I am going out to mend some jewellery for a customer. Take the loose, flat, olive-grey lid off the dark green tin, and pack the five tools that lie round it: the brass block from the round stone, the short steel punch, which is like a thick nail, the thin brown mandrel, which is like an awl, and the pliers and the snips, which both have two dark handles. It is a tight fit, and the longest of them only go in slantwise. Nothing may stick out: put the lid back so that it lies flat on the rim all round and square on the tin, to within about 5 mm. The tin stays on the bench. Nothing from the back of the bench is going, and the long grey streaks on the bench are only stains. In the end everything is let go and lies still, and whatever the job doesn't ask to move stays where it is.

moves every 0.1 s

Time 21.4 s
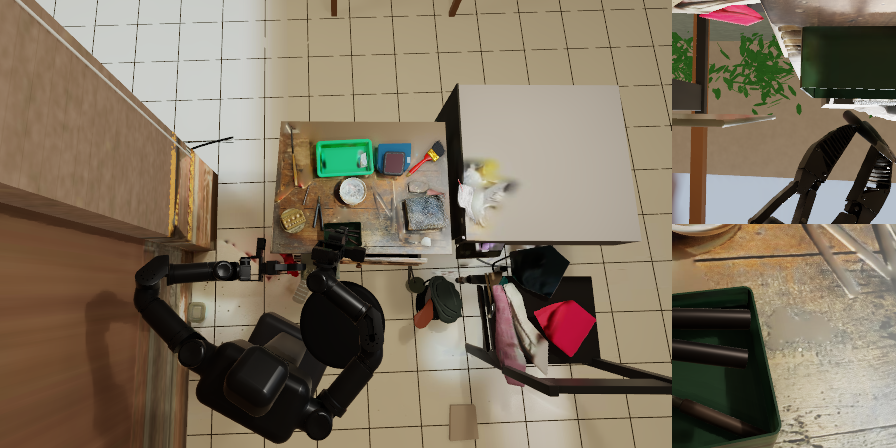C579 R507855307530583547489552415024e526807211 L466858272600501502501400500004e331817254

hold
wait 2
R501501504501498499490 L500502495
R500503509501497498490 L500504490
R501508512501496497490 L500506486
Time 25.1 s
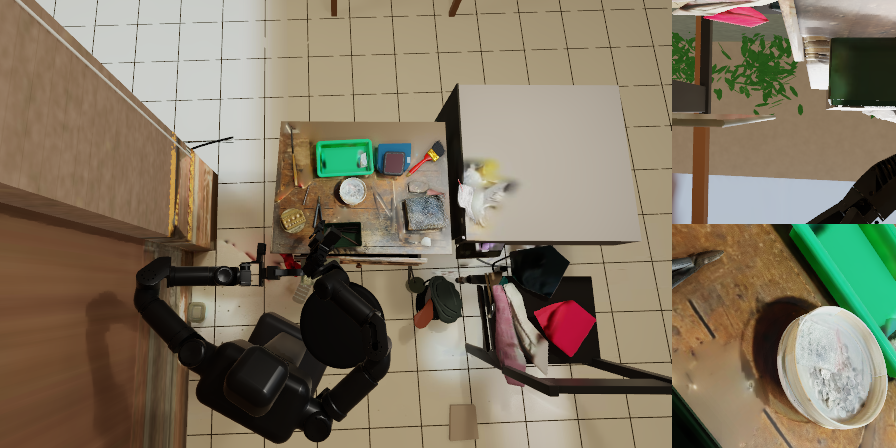C579 R489853315516568571582531452031e531795206 L466860267600501502501400500004e331818254

R479499502499468480511
R478499503499468479508
R484500502499475483508e492487503
R489499502500482488505e494493502
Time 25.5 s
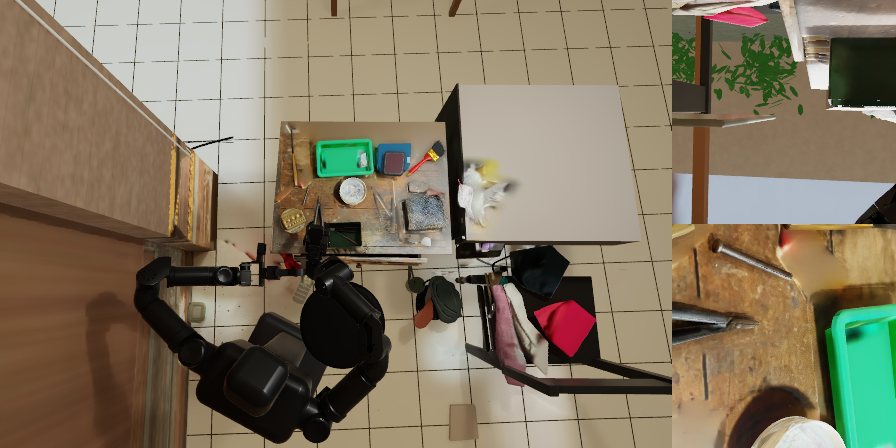C579 R479852317501567574600503495043e528787207 L466860267600501502500400500004e331818254

R495500501500491495500
R499499500500498498500
hold
hold
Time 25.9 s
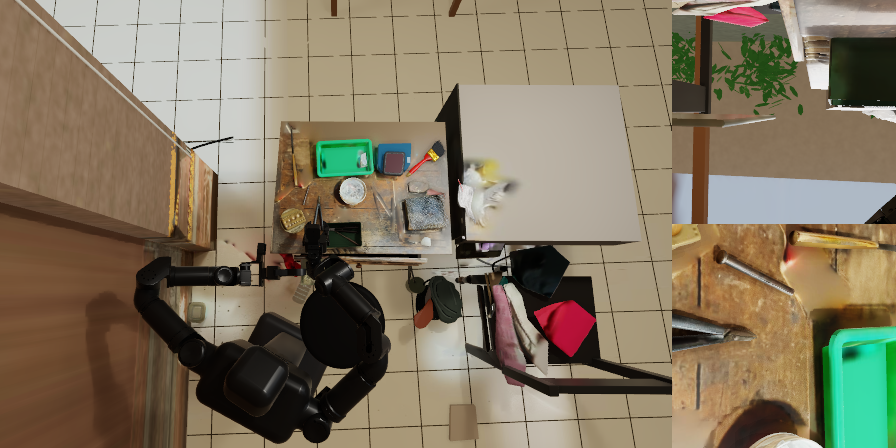C579 R479852317500567575600500500045e527787207 L466860267600501502500400500004e331818254

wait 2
R500506506
R499512512498500500500
R499522521
R500527527497501500500
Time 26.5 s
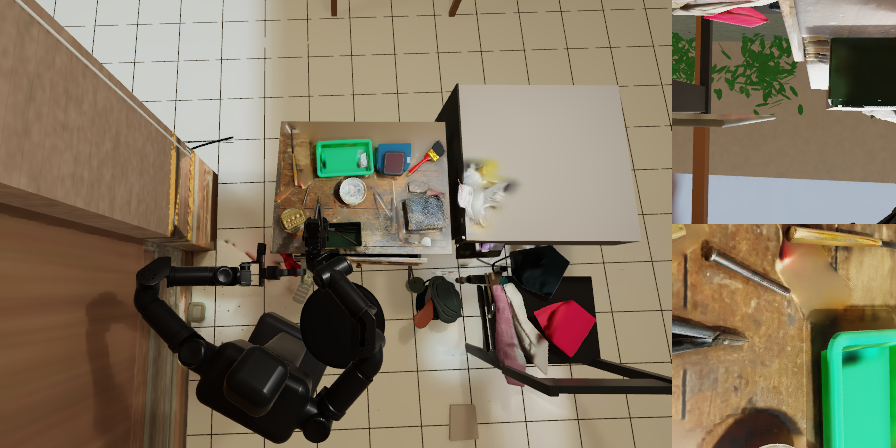C579 R478857323500568573600500500045e522790211 L466860267600501502500400500004e331818254

R501530528496501500500
R501528529497501500500e472526518
R502524521e480526513
R500522512
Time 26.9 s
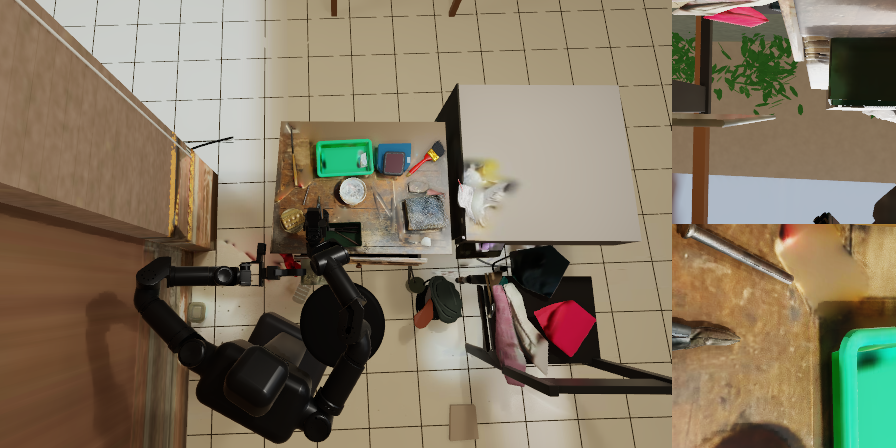C579 R478867333501570571600499500045e513797217 L466860267600501502500400500004e331818254

R499518507
R500517505
R500510503499500501460
R501504501499500501460
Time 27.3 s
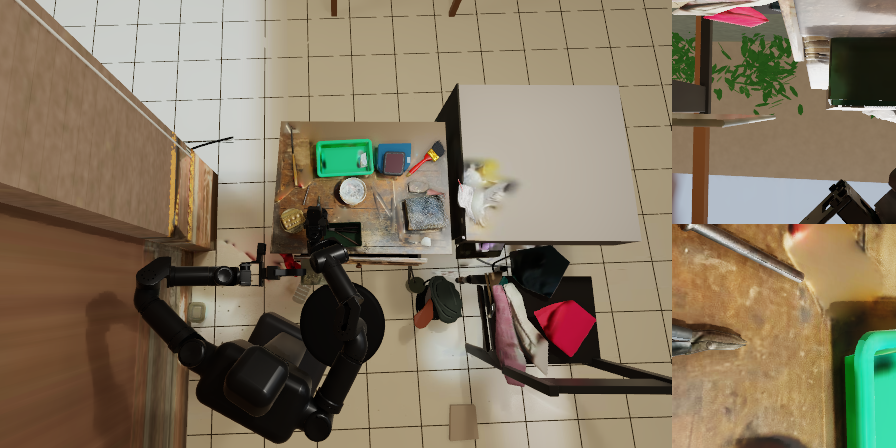C579 R478872335500571571600500500036e510801219 L466860267600501502500400500004e331818254

R501501500500501500465e503509499
R499501499500500500472e504510499
R498501499500500502472
R500501500500500501472
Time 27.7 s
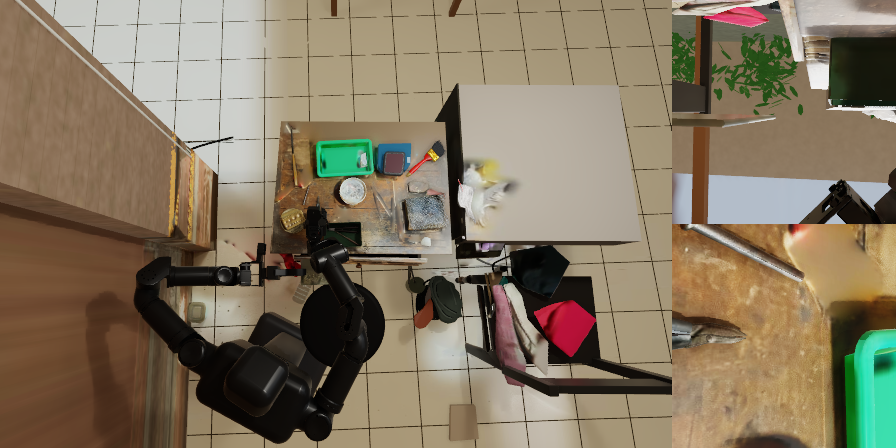C579 R478872335501571571600499500029e511803219 L466860267600501502500400500004e331818254

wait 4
R499495500
R498489501
R498470502
R498453504
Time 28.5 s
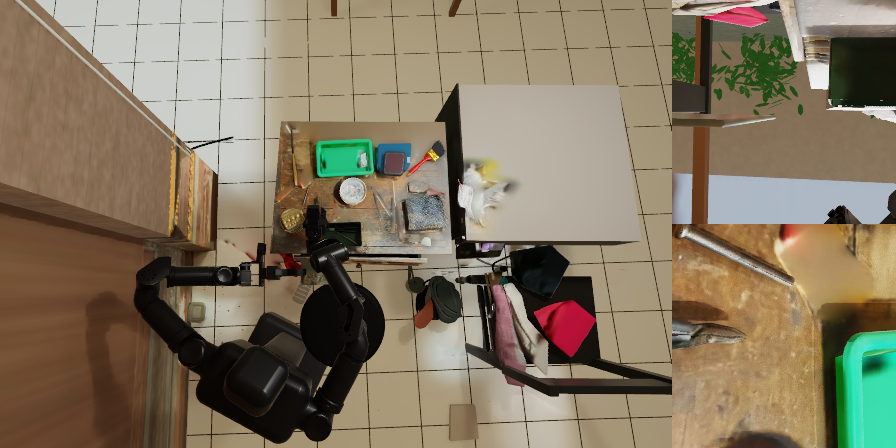C579 R477866335500571570600500500029e512800218 L466860267600500502500400500004e331818254

R507454496499488499490
R516465485497476498490
R532481477496470496490e529477482
R531492473495465495490e526484483
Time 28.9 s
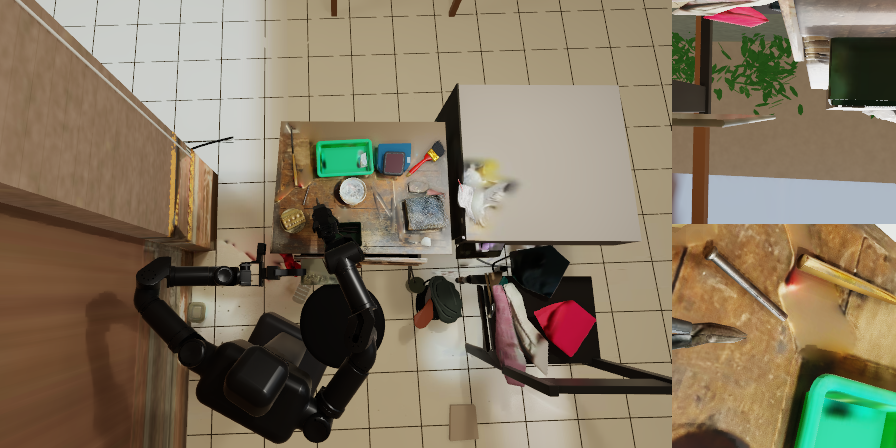C579 R483855328477575562593498537029e518790214 L466860267600500502500400500004e331818254

R531499469494464496490
R531498469494462495490
R536501468494464495490
R538503467495466495490
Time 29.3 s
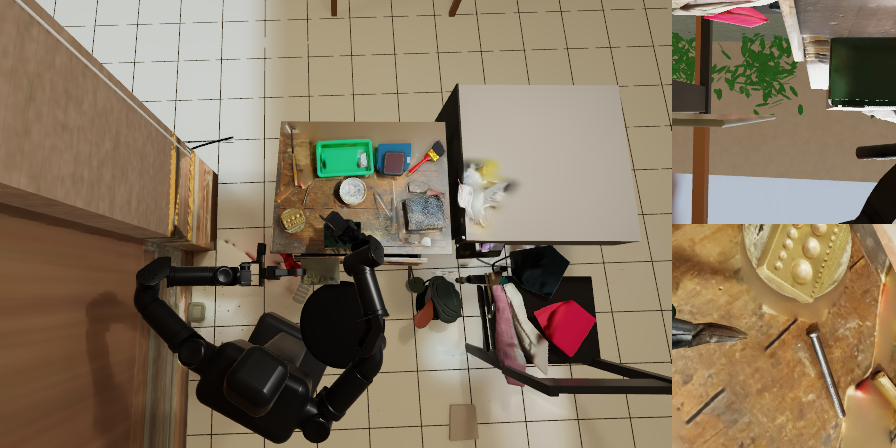C579 R494855315453581536560499580030e524787210 L466860267600500502500400500004e331818254

R533504477497479497490
R521505485498489498490
R509503493499496499490
R504500498
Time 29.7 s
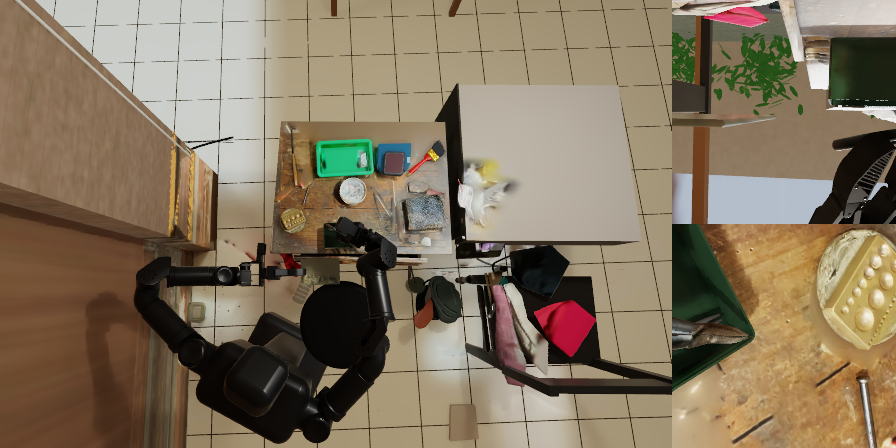C579 R501856309451583526547500588030e526789209 L466860267600500502500400500004e331818254

hold
Re503504499
Re503504499
R498499500
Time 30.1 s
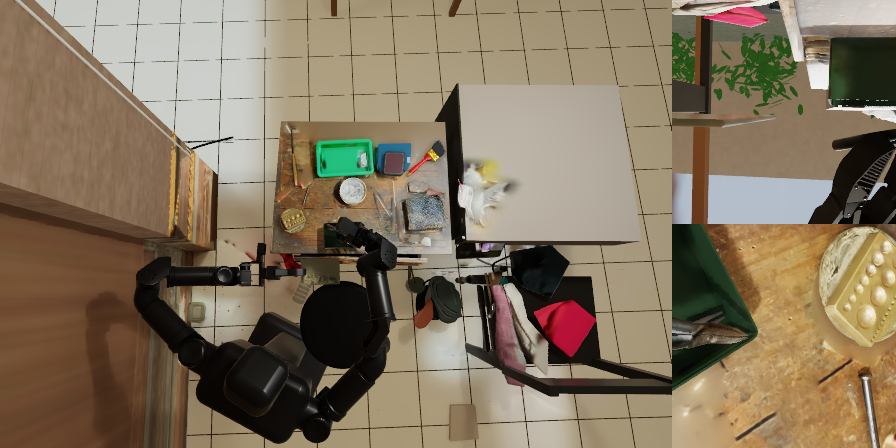C579 R502856309451583526547500588030e527790208 L466860267600500502500400500004e331818254

hold
hold
hold
R500500500500499500490
R499500499
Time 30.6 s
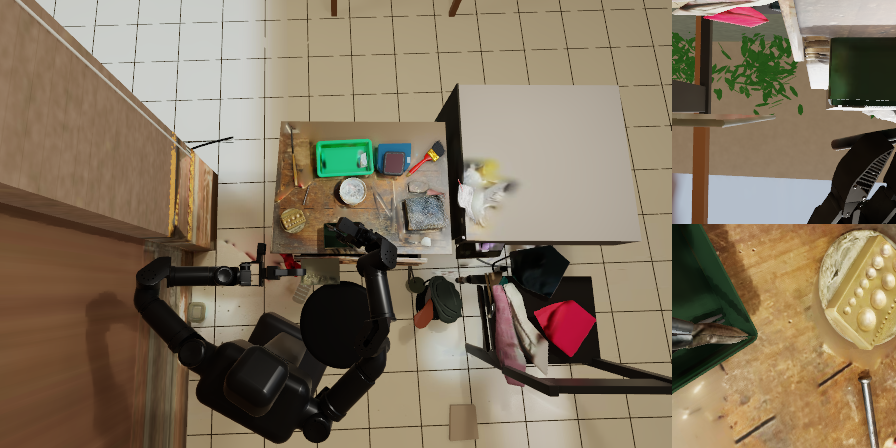C579 R501856309451583526547500588030e527790208 L466860267600500502500400500004e331818254

R498508500
R498516500
R498517500
R497512501
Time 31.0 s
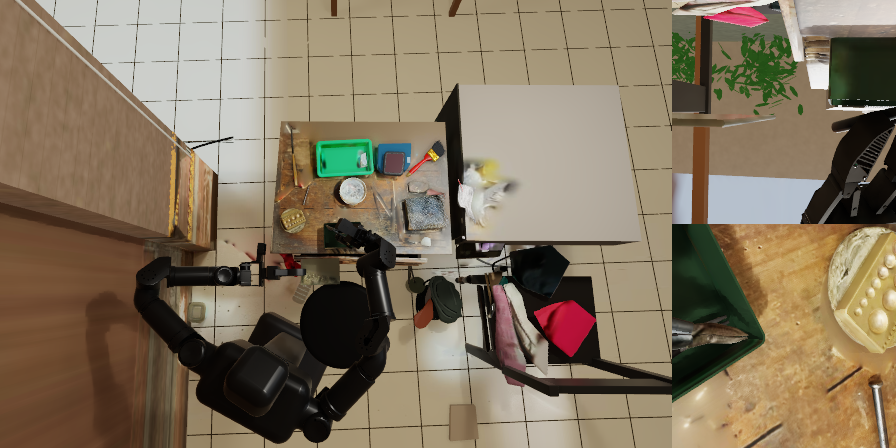C579 R501861309450583526547500588030e527792209 L466860267600500502500400500004e331818254

R497509502
R496509503
R498510502
R499511501
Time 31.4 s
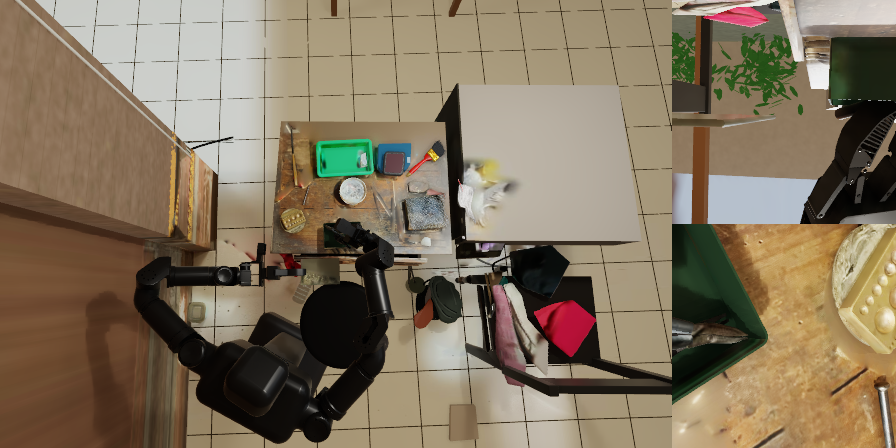C579 R500864309450583526547500589030e527794209 L466860267600500502500400500004e331818254

R500510500503499505490e508516496
R501508500505499510490e515522492
R502507499506500513490
R501505499506500512490
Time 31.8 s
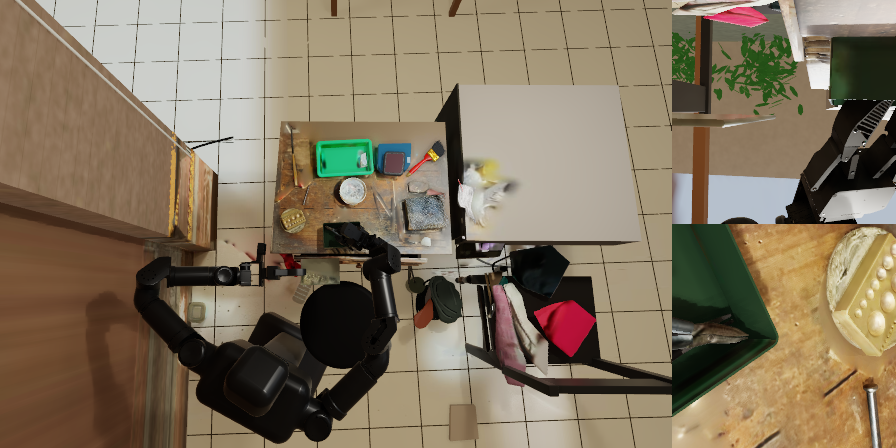C579 R500868309441575530545500589030e531801207 L466860267600500502500400500004e331818254

R501503500503500507490
hold
R499499501
hold
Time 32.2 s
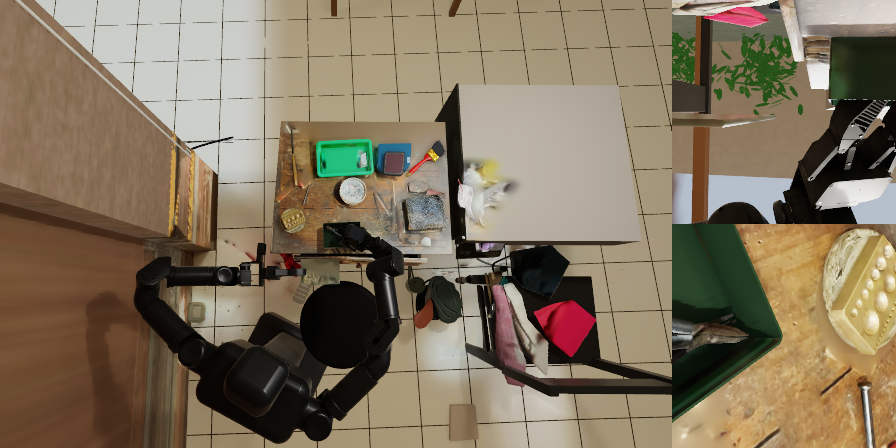C579 R501869309437571532545500589030e533804206 L466860267600500502500400500004e331818254

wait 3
R499499501501500500514
R499499501501500500507
R500500500500500500505
hold
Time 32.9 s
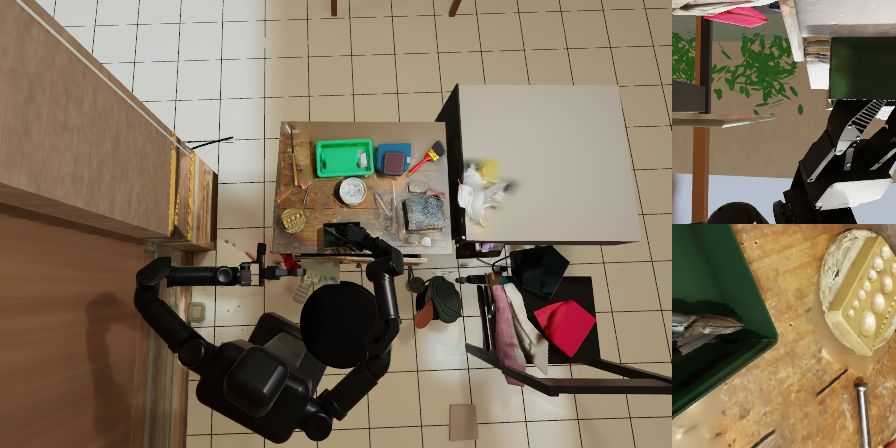C579 R500869309437571532545500589036e533804205 L466860267600500502500400500004e331818254

R501492500
R500484500
R501469499502501499500
R502460496503501499500
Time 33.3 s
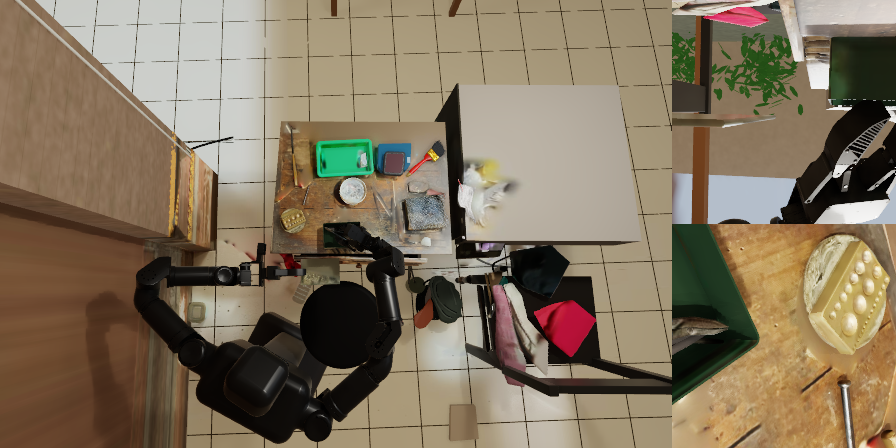C579 R500863309437571533546499589036e534801204 L466860267600500502500400500004e331818254

R507467481512500493500
R506484480513500493500
R505491465517499491500
R508492455526500485493
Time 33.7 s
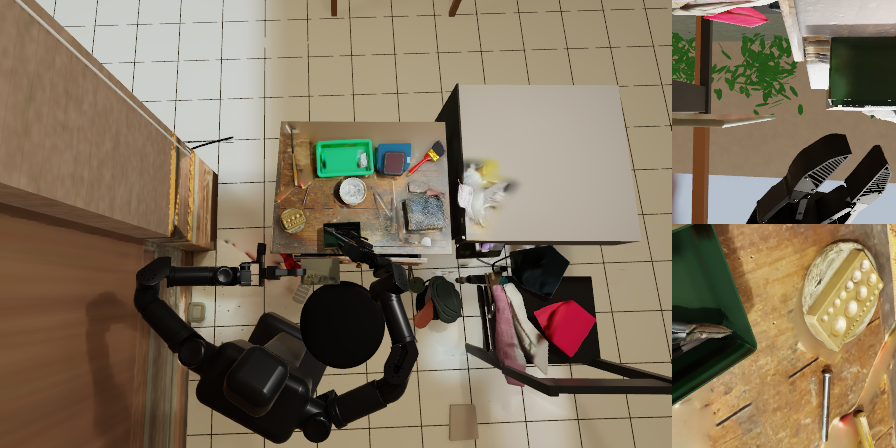C579 R505853299449568552546470584035e548793184 L466860267600500502500400500004e331818254

R511490443530500483493
R505497443532499483492
R505502446533500482500
R504511452532501482500
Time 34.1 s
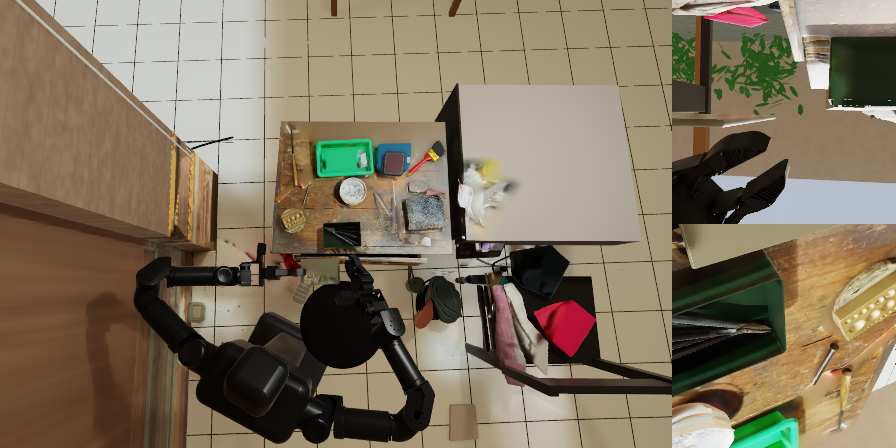C579 R510851279467546582530423555028e558797153 L466860267600500502500400500004e331818254

R503515459532501483500
R504522462532501483500
R506525463531501483500
R505523469523501487500 L508500500
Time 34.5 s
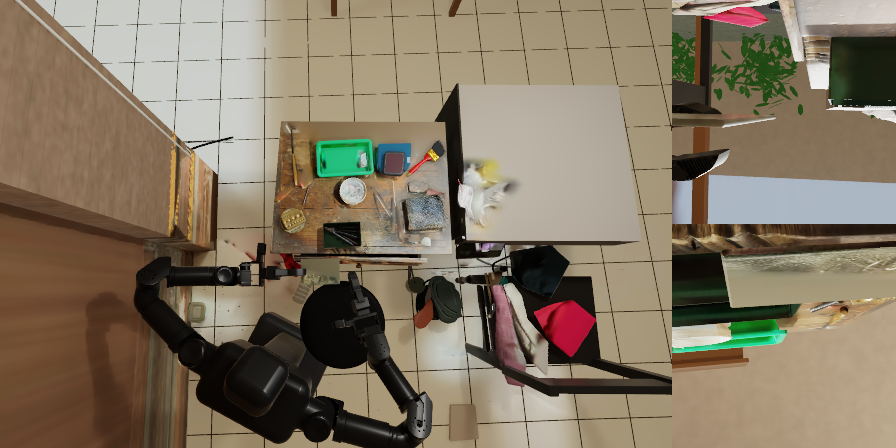C579 R512855266475509596507401511027e558807139 L467860268600501503501400500004e332818255

R504520477516502491500 L516500500
R504511489508501495500 L529500500
R500509496 L537500501
L540499500
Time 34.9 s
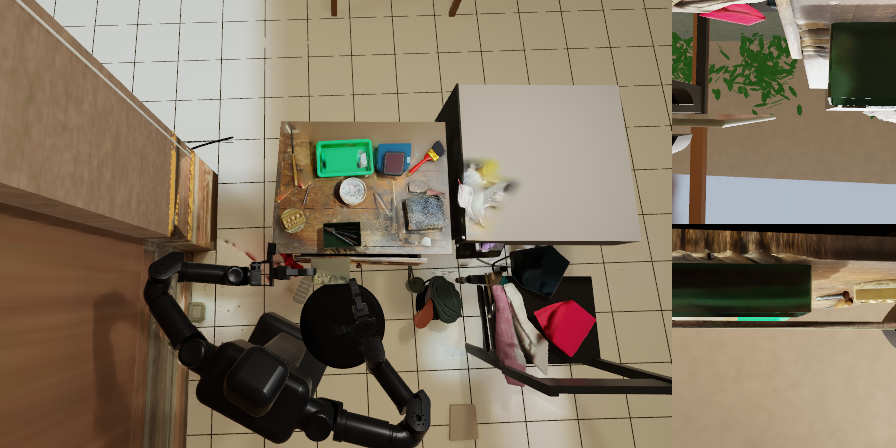C579 R513859261476500597500400500027e558809139 L479861268600501503501400500004e341821261

L539500501
L540500501
L540500501
L532499501
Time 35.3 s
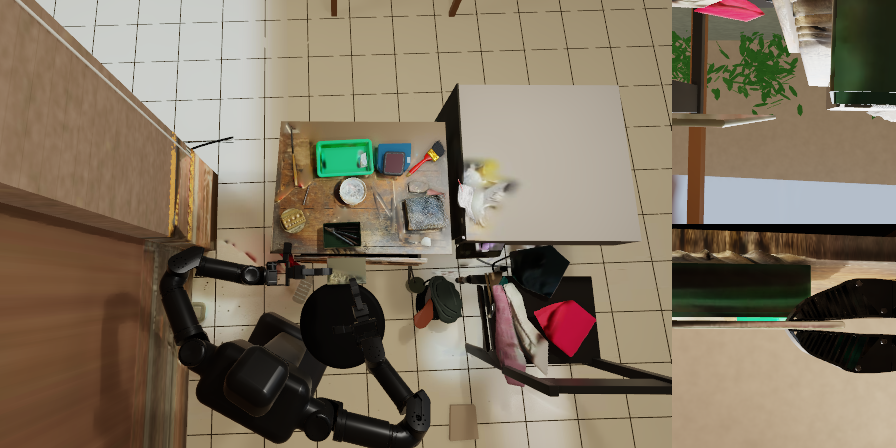C579 R513859261476500597500400500027e558809139 L493861268600501502501400500004e353824267

L524500501
R501501500500500500474 L512500501
R500500500500500500474 L504500500
R500500500500500500482
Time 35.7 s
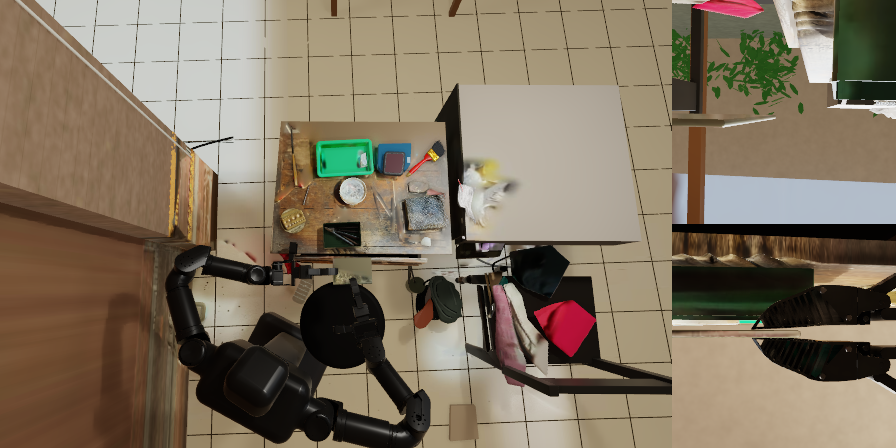C579 R514860261477501597500400501003e558809139 L499860268600500502500400500004e359825268

hold
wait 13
L500501500500500500523
L500500500500500500523
L500500499500500499519
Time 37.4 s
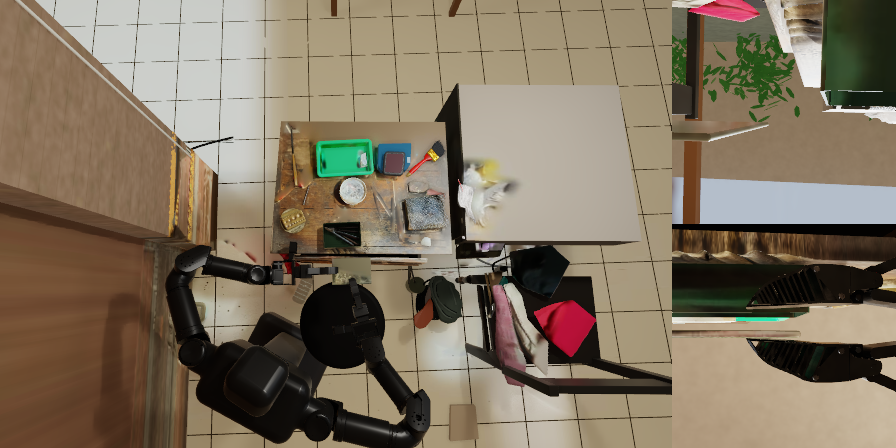C579 R513859261476500597501400500004e558809139 L499861269600501503501400500020e359825268

R502501500 L500498497500501499508
R502501500 L492497496
R502501500 L485496495
R502501500 L478488500503500505500
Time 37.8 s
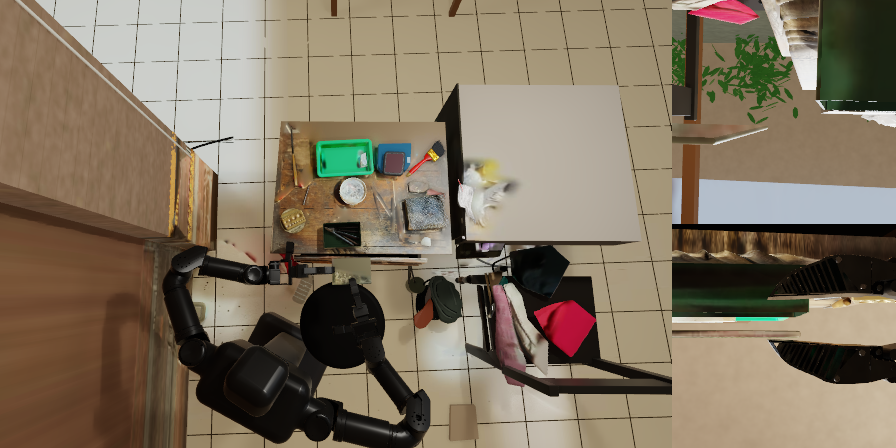C579 R513859261476500597501400500004e558809139 L496862269600501504501400500025e356825268

R502501500 L474479503506499510500
L480464516511497518500
L488460525514496526500
L489463538516497526500
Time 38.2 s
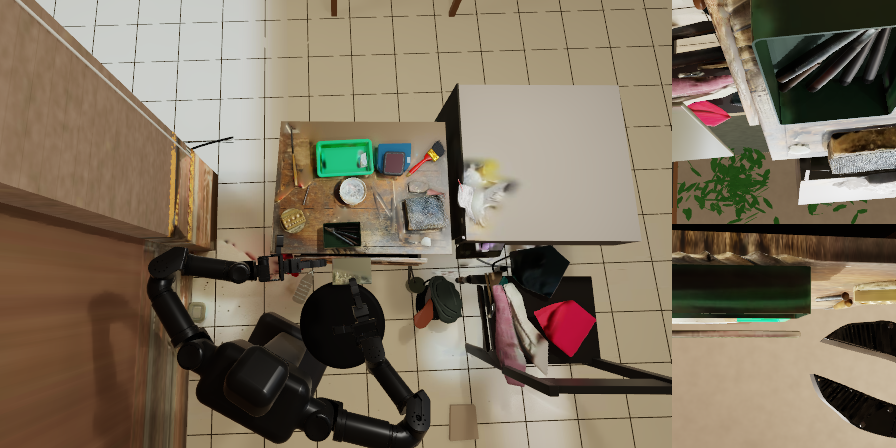C579 R513859261476500597500400500004e558809139 L487855277594531511532406490025e346812265

L484478546515497524500
L479491553514496525500
L480493553514496525500
L481494553514497525505e517481507
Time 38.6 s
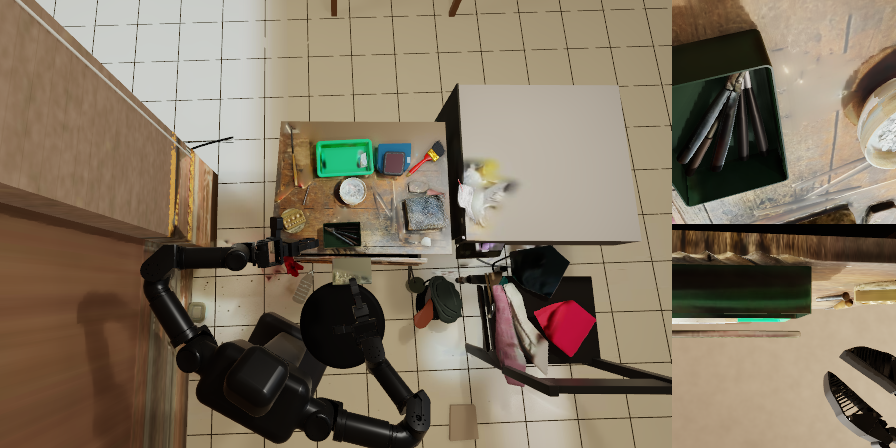C579 R513859261476500597500400500004e558809139 L477853301571564527570433475026e350800267

L480496553514497525505e522482508
L480495553514496525505
L480496553514496526500
L480497553514496526500
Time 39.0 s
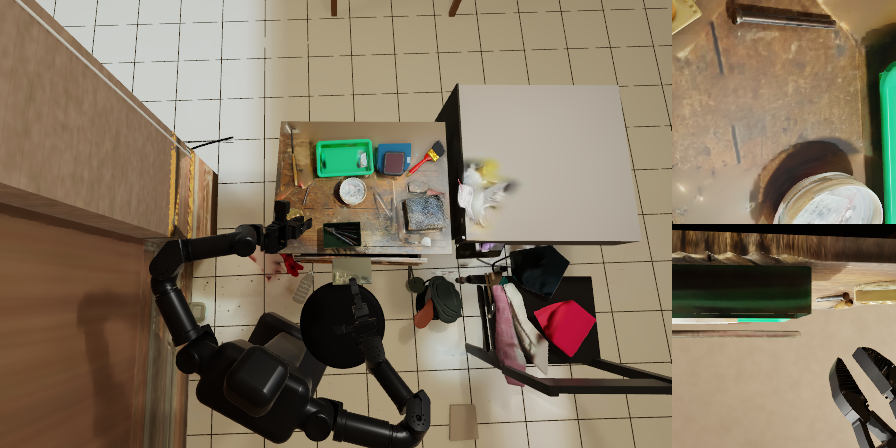C579 R513859261476500597500400500004e558809139 L467853323540580545591470471030e361792270

L479498554514496526500
L484498542510497520500
L488498532507498515500
L494499516504500508500
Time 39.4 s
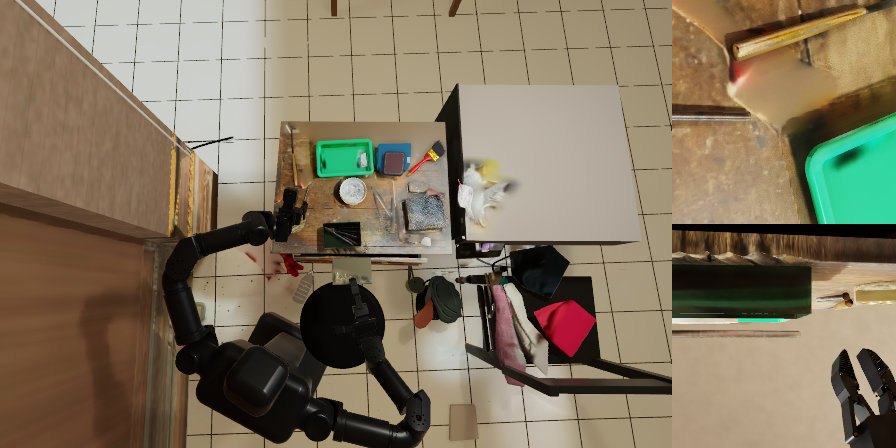C579 R513859261476500597500400500004e558809139 L461853338517581556596498474031e373787272

L500499504502501502500
L502499499
L502499498
L502499498
L502499498
L502499498
L502499498
L502499498
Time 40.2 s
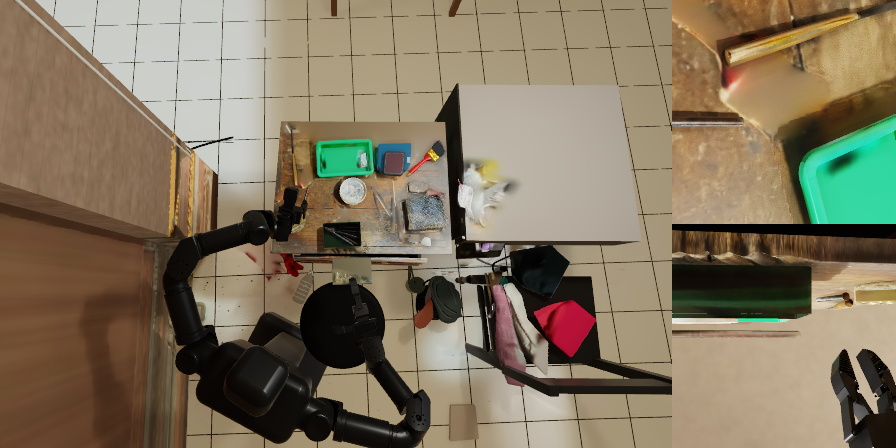C579 R513859261476500597500400500004e558809139 L460853340516580558597500474031e374787272

L502499498
hold
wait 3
L502507507
L504515513
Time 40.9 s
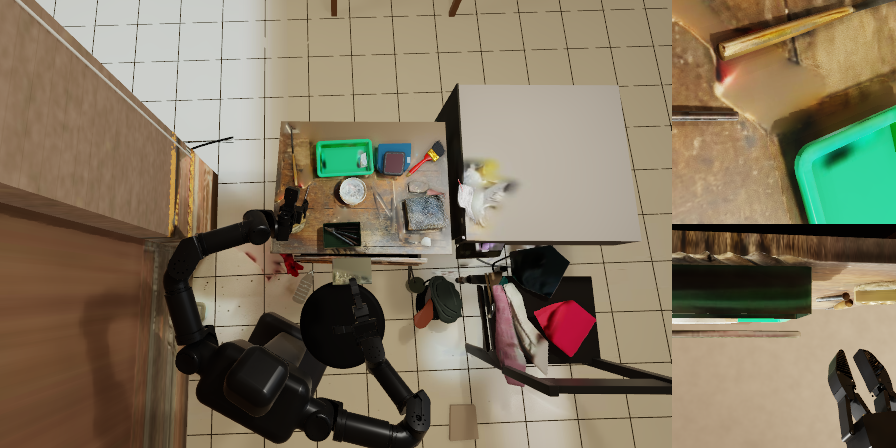C579 R513859261476500597500400500004e558809139 L461853340517580558596499473031e374787272

L505530523
L507538529499499501500
L504539526
L502534520
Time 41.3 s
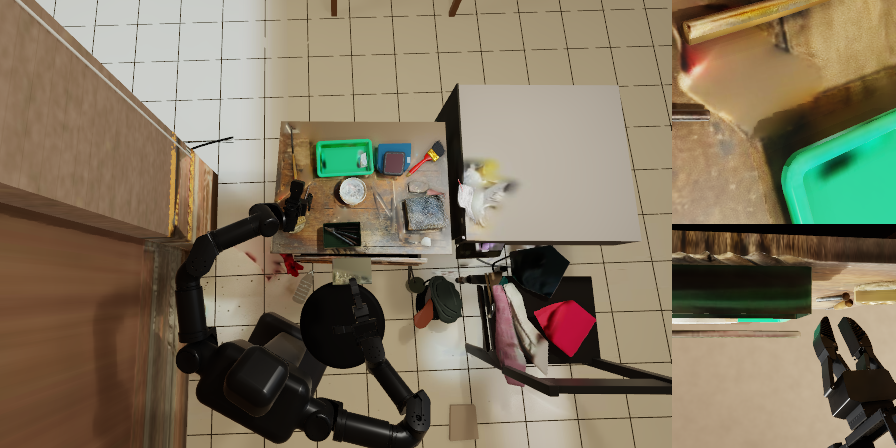C579 R513859261476500597500400500004e558809139 L465867351517580558596499473031e384794273

L500527513
L500522507
L500513502500499500469
L500506500500499500469
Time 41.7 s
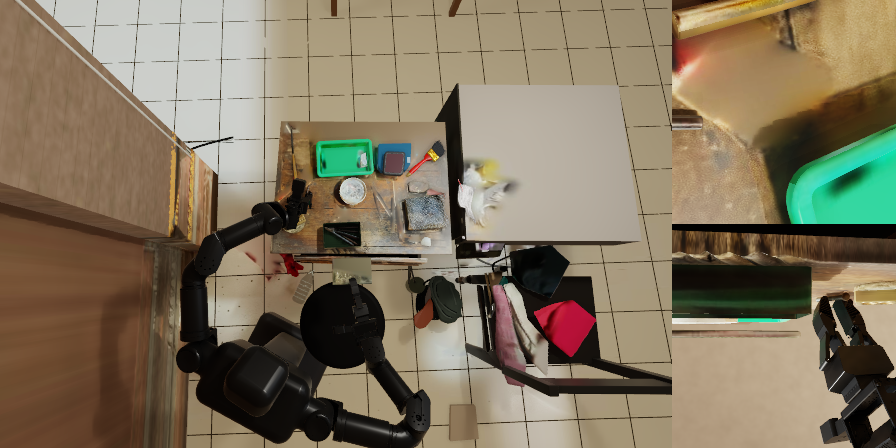C579 R513859261476500597500400500004e558809139 L465873354516580558597500474016e388797274

L500502499500500500478
L500501500500500500491
L500501500500500500491
L500501500500500500491
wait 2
L500495500
L500489500
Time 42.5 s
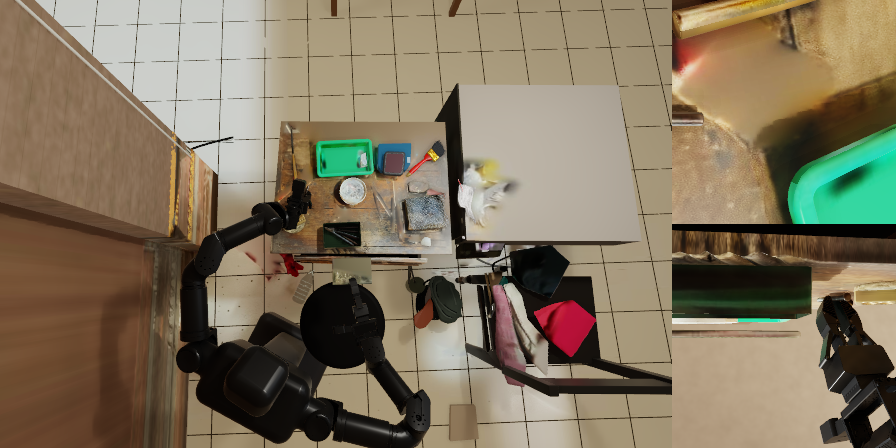C579 R513859261476500597500400500004e558809139 L465873354516580558596500474010e388798274

L505474493499503500491
L511462486499506499491
L520463477498517497491
L524473470496527497491
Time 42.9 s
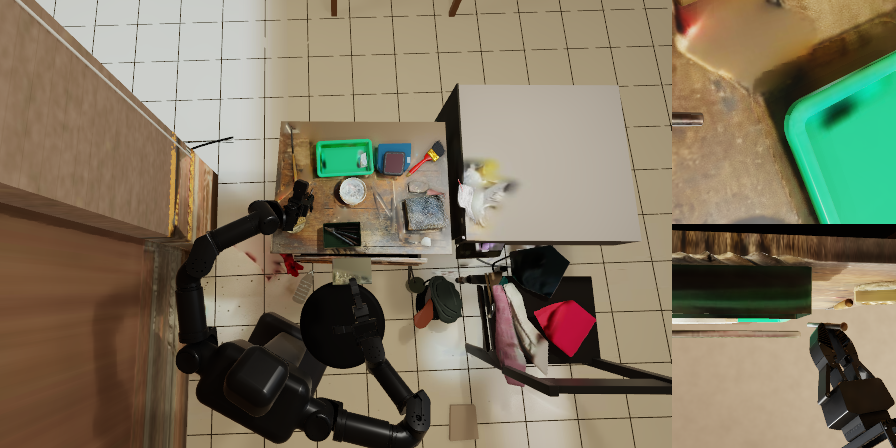C579 R513859261476500597500400500004e558809139 L470862346528582551590497456010e385790273

L522486468495533497491
L523492469494535496491
L520497469494535497491
L521498469494535497491
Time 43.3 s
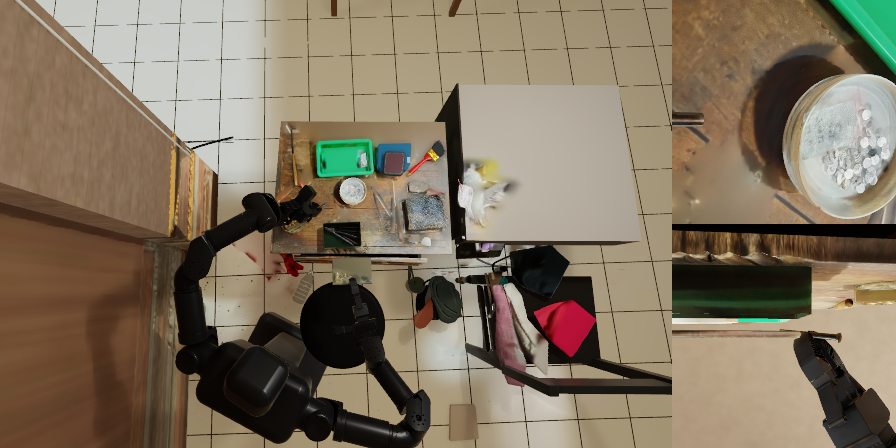C579 R513859261476500597500400500004e558809139 L480859331552583521555487417010e387786272

L521498468494535497491
L521499469495534497491
L522499469495534497491
L523502467494535497491
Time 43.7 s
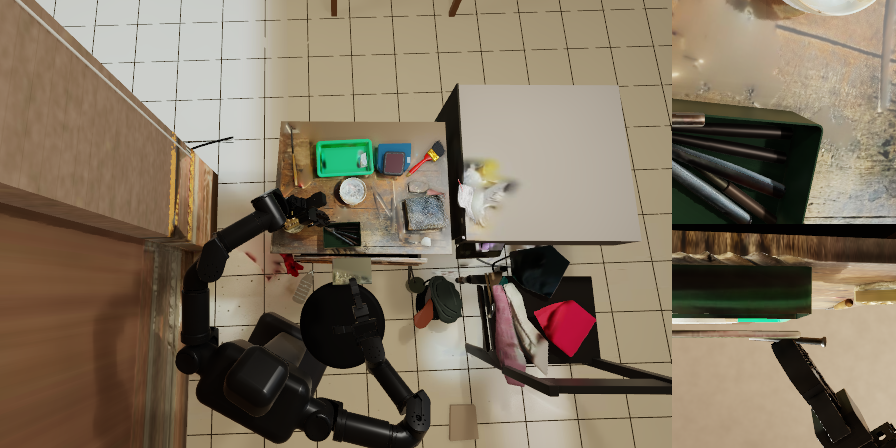C579 R513859261476500597500400500004e558809139 L490858317558580484505477403011e396787271

L522503468495528498491
L521504470497521498491
L517502477498513498490e516513498
L513502483499508499490
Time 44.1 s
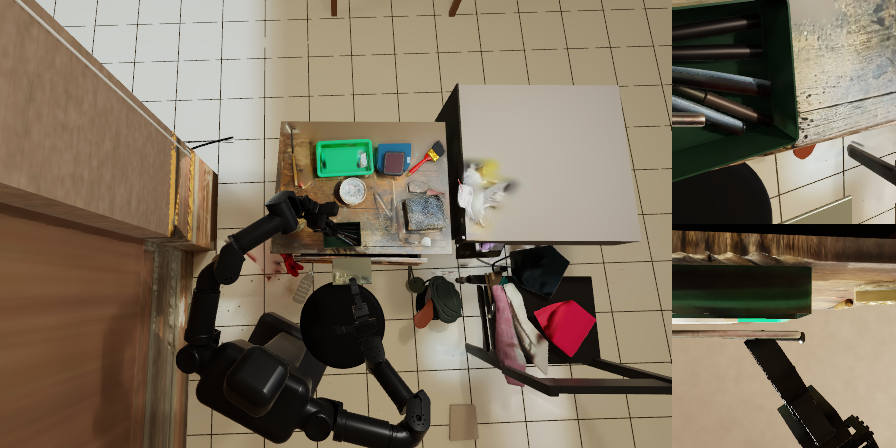C579 R513859261476500597500400500004e558809139 L496859306553578466479473406011e406792269

L508499490498504499491
L504499497
hold
hold
